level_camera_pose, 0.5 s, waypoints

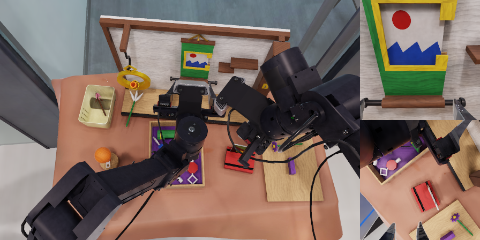R 128 561 196, -28 94 18, 60 3 80, 21. L 24 667 352, 8 18 98, 100 3 -8, 80. Camera 813, -1 93 37, 100 1 0
R532640299472594518560503580021 L506667338508518598600503492080

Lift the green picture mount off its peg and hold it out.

R532640299472594518560503580020 L507666340509518598600502490082
